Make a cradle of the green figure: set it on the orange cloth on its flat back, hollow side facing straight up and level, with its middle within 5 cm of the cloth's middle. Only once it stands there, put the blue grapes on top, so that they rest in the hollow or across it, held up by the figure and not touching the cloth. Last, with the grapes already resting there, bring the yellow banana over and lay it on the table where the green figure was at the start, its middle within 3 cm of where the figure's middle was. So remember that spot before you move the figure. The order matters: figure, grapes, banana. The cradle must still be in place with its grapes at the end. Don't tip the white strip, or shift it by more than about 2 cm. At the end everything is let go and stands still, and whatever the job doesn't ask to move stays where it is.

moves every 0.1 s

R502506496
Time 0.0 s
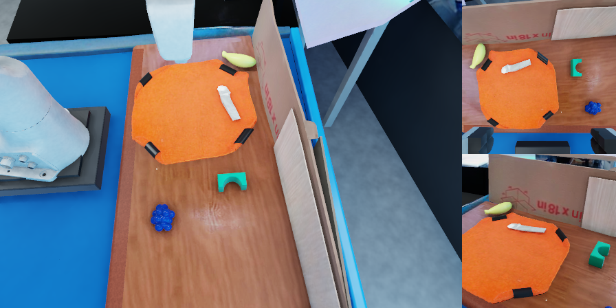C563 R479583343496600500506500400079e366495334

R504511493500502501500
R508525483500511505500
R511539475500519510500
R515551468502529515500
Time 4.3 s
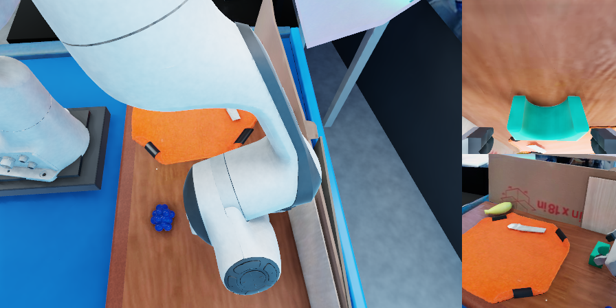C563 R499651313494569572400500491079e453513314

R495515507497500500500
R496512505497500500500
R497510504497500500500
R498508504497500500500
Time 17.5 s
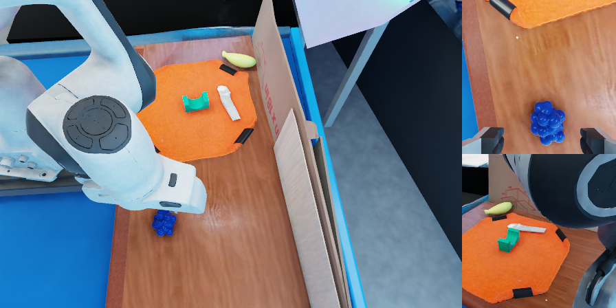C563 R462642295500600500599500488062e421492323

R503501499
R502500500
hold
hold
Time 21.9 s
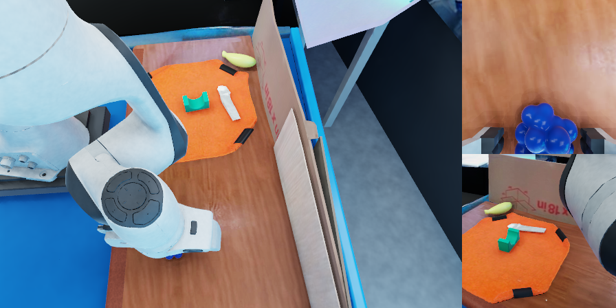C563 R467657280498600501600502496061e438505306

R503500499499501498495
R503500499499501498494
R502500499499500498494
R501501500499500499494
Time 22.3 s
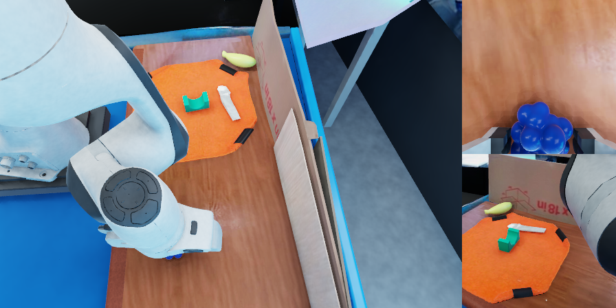C563 R468657280500600501600500496048e438505306

R500501500499500500494
R499501500499500500494
R499501501500500500495
R499501501500500500495
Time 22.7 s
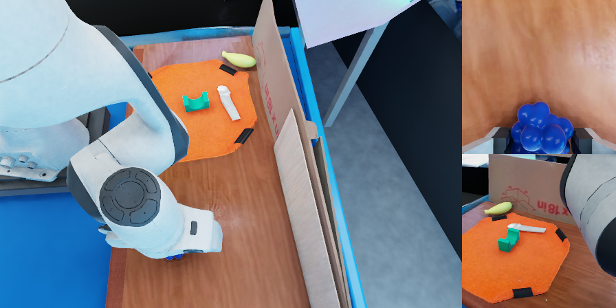C563 R468657280500600500600500496046e438505306

R499501501500500500507
hold
hold
hold
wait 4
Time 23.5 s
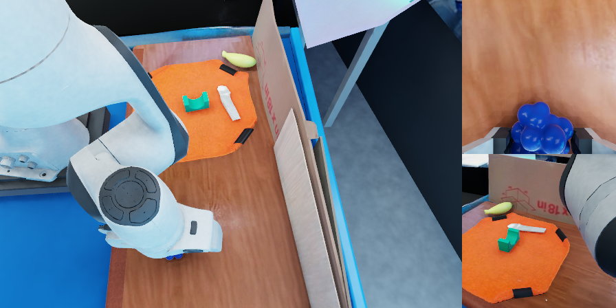C563 R468657280501600500600499496047e438505307

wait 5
R499494501
R499487501
R499468509500502501500
R500450517500504501500
R503443539500514500500
R507440559500524499500
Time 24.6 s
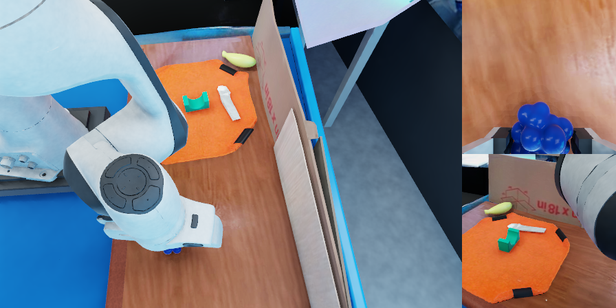C563 R469651284498600499599501489047e435501313

R507450577500532498500
R504462585501535498500
R501473585501537499500
R500480582501537499500
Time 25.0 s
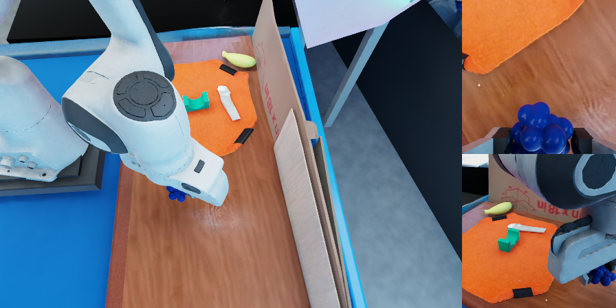C563 R472644308499600499589500455047e427494327

R502482579501538499500
R504483579500538499500
R506483579500538499500
R505483578500538499500
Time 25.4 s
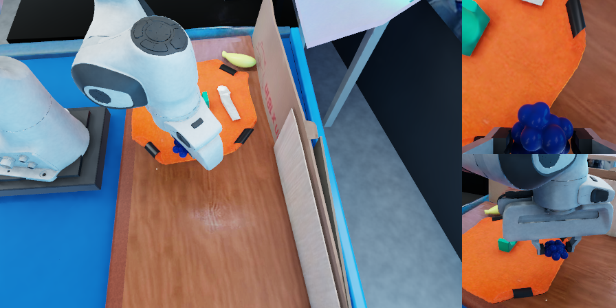C563 R474643332499600500565501424047e425493335

R505484577500537499500
R505484576500537499500
R507488568499531499500
R509492562499525500500
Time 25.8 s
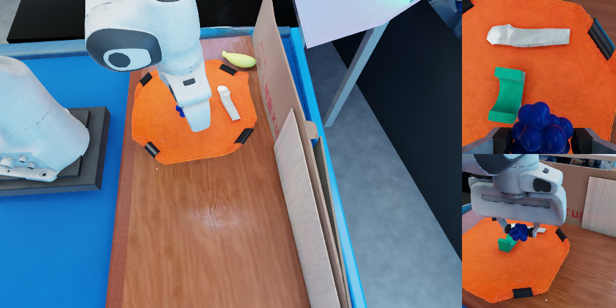C563 R474642355500600501535501406047e425493342

R509500546499516500500
R509508533499509501500
R508514518499505501500
R508516508499503501500
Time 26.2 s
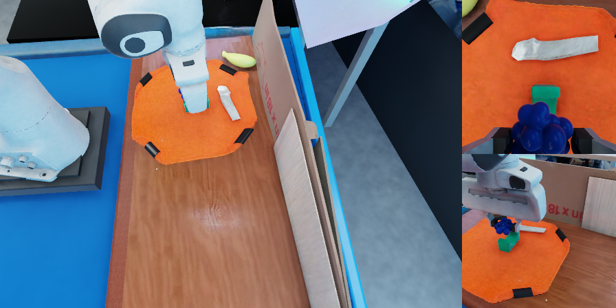C563 R474644366500600501526501403047e428494345

R508513503
R508508500
R508502501
R508497502
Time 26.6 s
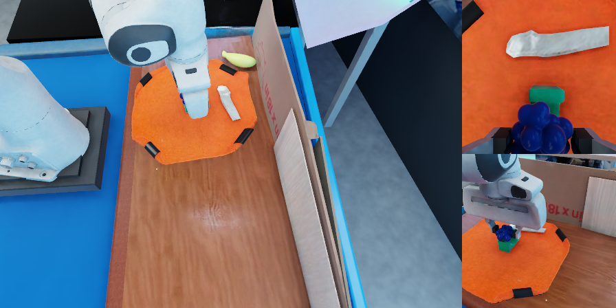C563 R475648365498600501526501403047e434497347

R508494502
R508494502
R507494502
R506494502
